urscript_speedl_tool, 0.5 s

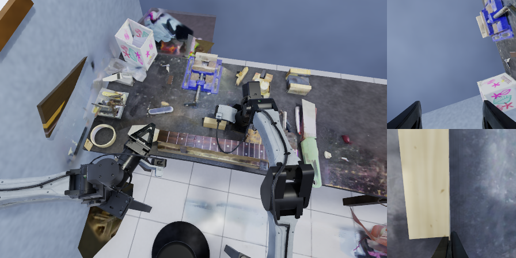R 152 778 366, -27 93 23, 20 -18 96, 2. L -132 592 254, 47 8 88, -32 94 9, 52. Camera 804, 0 92 40, 100 0 0

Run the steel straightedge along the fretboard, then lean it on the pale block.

speedl(in_tool([0.007, 0.003, -0.023, 0.00, 0.00, 0.00]), a=5) # right
rq_move(192) # right
speedl(in_tool([0.000, 0.000, 0.000, 0.00, 0.00, 0.00]), a=5) # left
rq_move(121) # left
